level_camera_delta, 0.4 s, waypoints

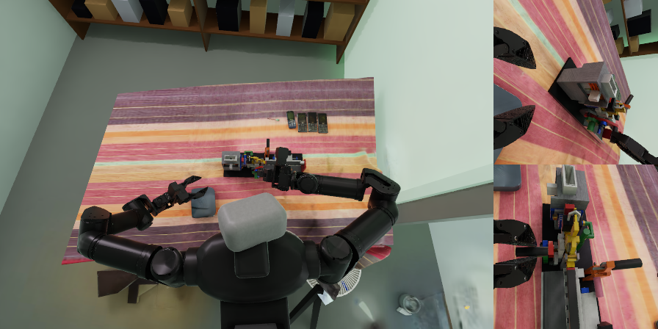R 57 1148 311, -31 89 34, 94 34 -3, 15. L -241 1201 274, 70 49 52, 60 -1 -80, 57. Camera 1286, -1 96 30, 100 2 0

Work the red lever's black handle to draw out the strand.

R508503499501499500485 L500500500500500500501
